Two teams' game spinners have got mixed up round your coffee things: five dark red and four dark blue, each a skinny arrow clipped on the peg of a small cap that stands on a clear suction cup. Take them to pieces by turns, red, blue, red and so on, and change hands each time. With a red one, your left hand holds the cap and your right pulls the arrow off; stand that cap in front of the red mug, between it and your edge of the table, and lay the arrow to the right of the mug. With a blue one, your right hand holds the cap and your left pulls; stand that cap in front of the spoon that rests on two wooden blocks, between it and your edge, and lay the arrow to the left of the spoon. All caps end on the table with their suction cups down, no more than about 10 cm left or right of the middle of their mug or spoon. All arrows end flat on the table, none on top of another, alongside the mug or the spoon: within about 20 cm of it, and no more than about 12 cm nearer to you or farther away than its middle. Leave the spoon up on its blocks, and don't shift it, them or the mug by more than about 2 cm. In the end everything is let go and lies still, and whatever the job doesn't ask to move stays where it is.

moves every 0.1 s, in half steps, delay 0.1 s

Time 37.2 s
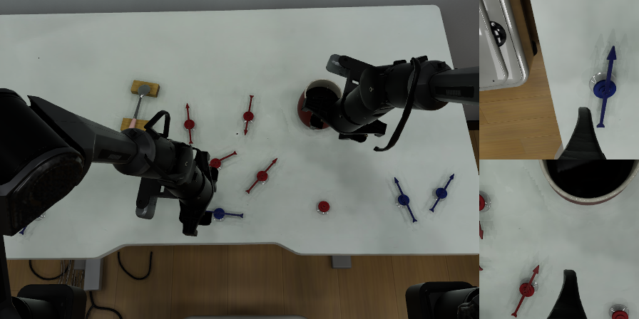C569 R541684336484597516594520473051 L485696303517598498514500599051

hold
L491522502500500500477
L483542502500498500477
L480556505502500501489
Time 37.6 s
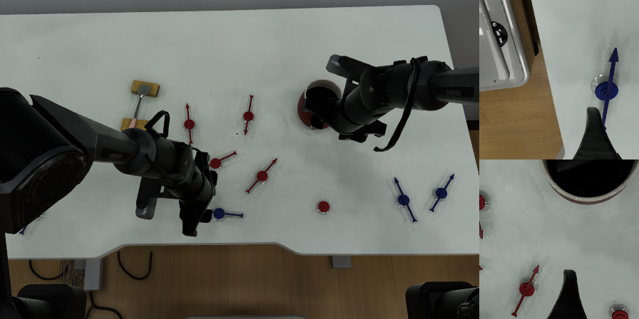C569 R541684336484597516594520473051 L484699302517598496514502599030

L480560507
L481554503
L483544502
R478502488504488499500 L485532500
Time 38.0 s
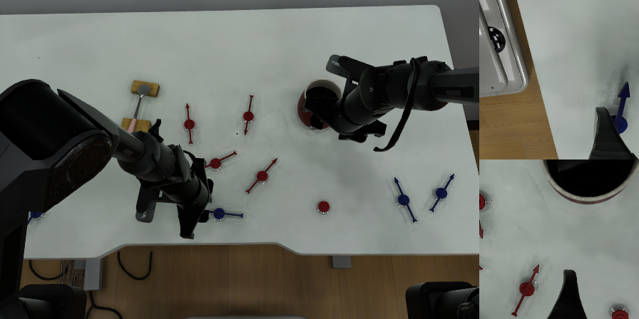C569 R541684336484597516594520473051 L482707303518598496514501599029

R457504474509474496500 L487524501
R439506463514462495500 L489514501
R436506462516458496500 L491506502
R436506462518456496500 L491504502
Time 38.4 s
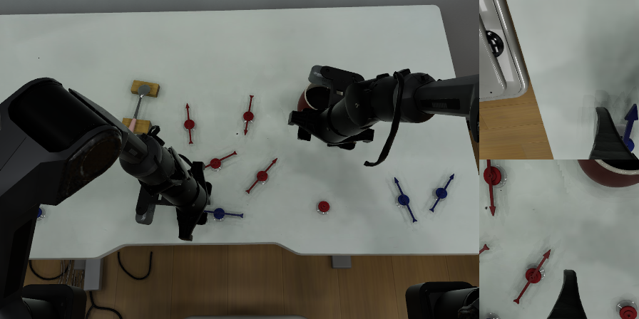C569 R534685332483597518597520487051 L482710303518598497515501599029

R436506462519456499500 L491502502
R434504462519456499500 L491502502
R434504462519456499500 L492502500
R432506461518456501500 L492502500501498502471
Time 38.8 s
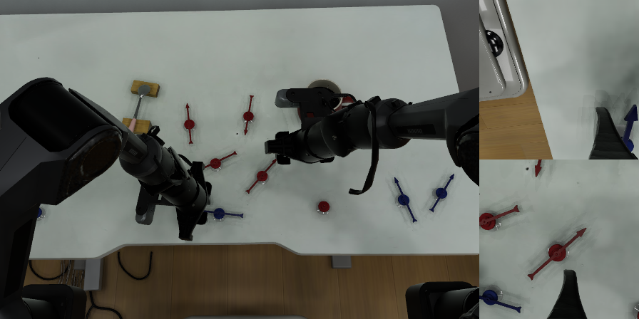C569 R522685325478595523597519514051 L481710303518598497514501599029

R432508461518456501500 L494502498499498502471
R432510459518456501500 L497500497499500502485
R433512457518456501500 L497500497499500502493
R433512455520456503500 L497478497500502500493
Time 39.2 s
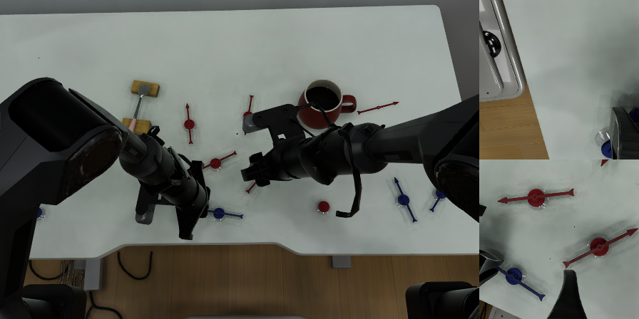C569 R510685318471592527590518539051 L481710304518598498513500599007

R433512455520458503500 L497454497500504500493
R433512457520458503500 L474448495500508500493
R431512457520458503500 L454452494500512500493
R431512457521462506500 L437472489498516499493
